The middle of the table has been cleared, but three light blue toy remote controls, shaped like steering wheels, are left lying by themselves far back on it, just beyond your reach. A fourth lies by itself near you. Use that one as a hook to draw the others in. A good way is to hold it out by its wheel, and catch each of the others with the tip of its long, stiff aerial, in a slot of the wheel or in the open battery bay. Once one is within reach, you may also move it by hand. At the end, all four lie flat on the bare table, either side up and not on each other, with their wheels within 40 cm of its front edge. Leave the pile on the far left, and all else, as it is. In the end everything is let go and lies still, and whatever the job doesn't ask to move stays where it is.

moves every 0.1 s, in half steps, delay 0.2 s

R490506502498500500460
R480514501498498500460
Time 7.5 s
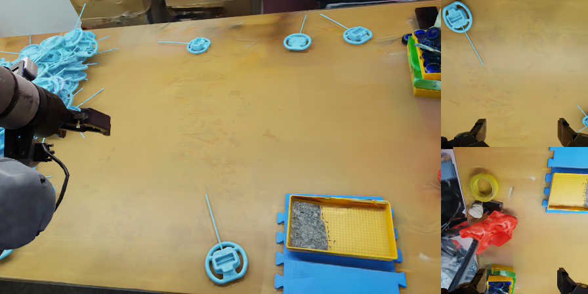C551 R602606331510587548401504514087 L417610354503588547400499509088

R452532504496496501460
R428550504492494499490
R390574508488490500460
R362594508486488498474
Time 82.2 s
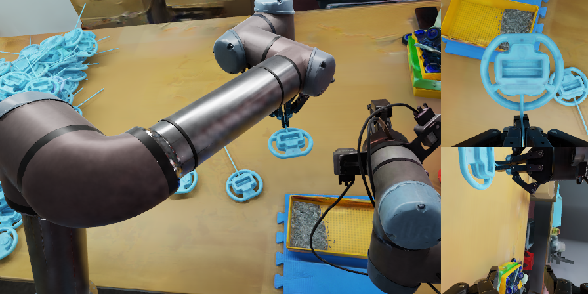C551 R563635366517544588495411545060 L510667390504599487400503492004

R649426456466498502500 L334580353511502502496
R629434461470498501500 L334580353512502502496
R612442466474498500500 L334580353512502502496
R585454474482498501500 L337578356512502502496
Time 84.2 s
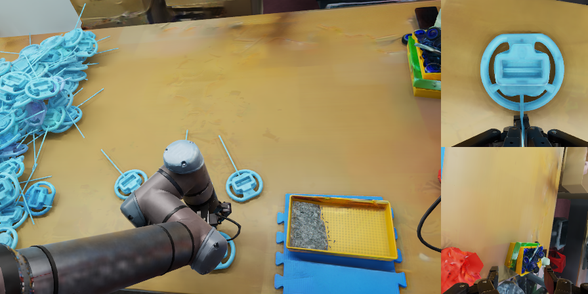C551 R594621357515564575494425566060 L461707346502600499400502494004

L500500500500500500532
L500498500500500500532
L500498500500500500532
L500486500500500500525
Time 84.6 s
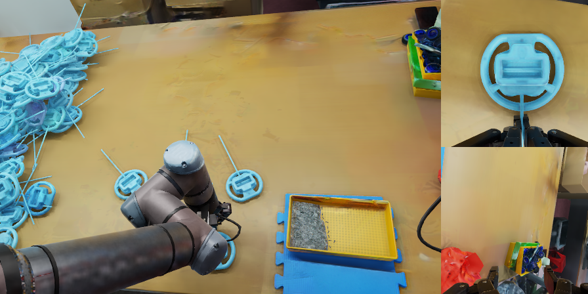C551 R594621357515564575495425566060 L461707346502600499400502494011

L500476500500500500509
L498444500
L498416502
L478380504
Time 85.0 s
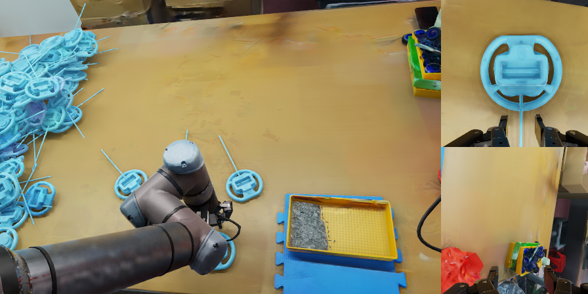C551 R594621357515564575495425566060 L461706346502600499400502494036

L459354507
L418346509
L385348513
L357356515
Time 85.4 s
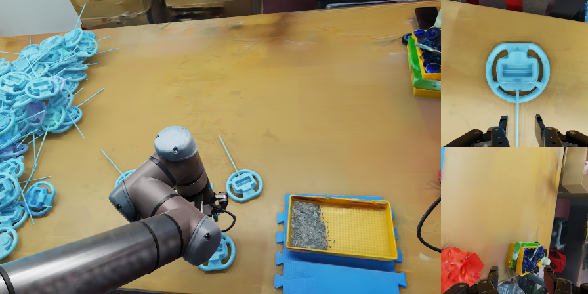C551 R594621357515564575495425566060 L458692347502600499400502494036

L342364515
L344376515
L352386514
L372404511
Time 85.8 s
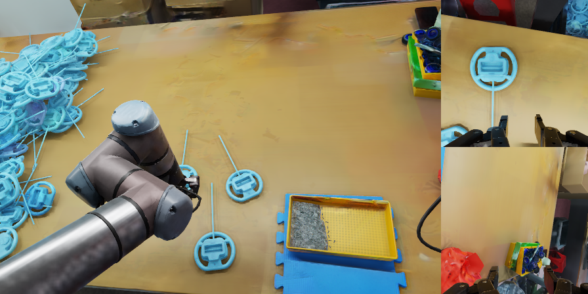C551 R594621357515564575495425566060 L441675349502600499400502494036

L392418509
L418438505
L440454504
L462470502
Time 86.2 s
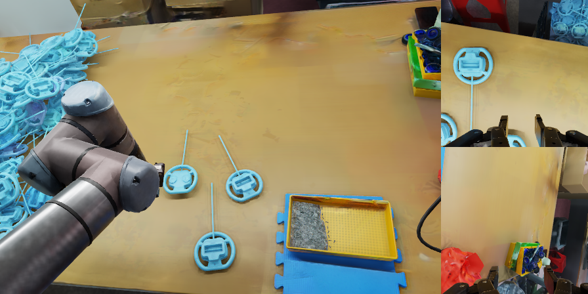C551 R594621357515564575495425566060 L426664350502600499400502494036

L478482502
L488488502
L494492501
L496496503
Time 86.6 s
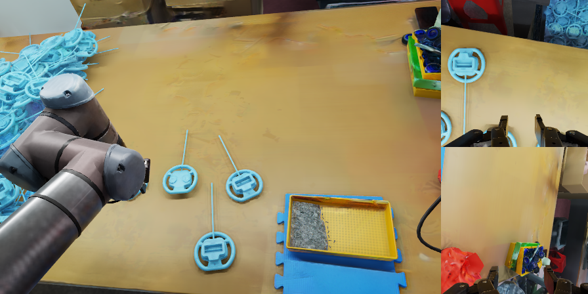C551 R593621357515564575495425566060 L421661350502600499400502494036

hold
hold
hold
hold
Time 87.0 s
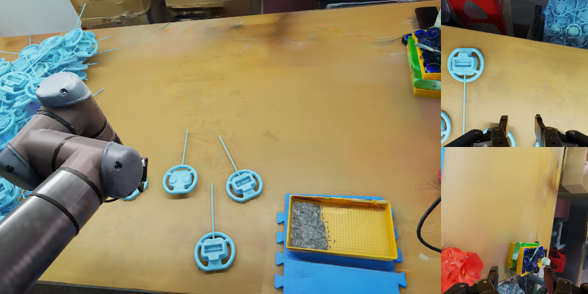C551 R593621357515564575495425566060 L421660351502600499400502494036

hold
hold
hold
hold
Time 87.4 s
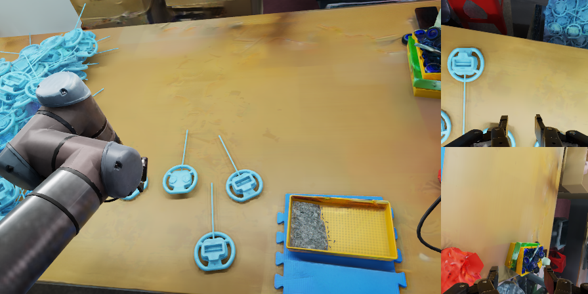C551 R593621357515564575495425566060 L421660351502600499400502494036

hold
hold
hold
hold
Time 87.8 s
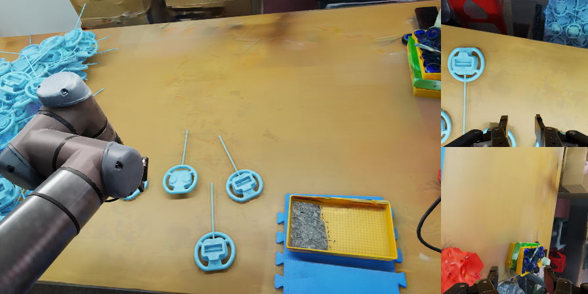C551 R593621357515564575495425566060 L421660351502600499400502494036

hold
hold
hold
hold
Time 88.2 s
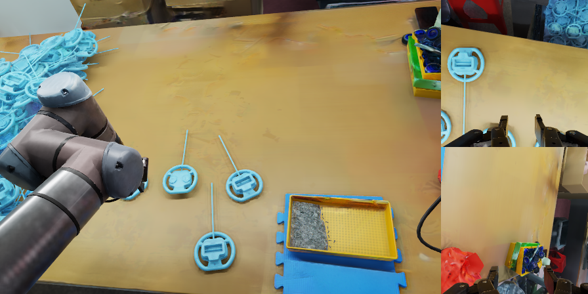C551 R593621357515564575495425566060 L421660351502600499400502494036

done
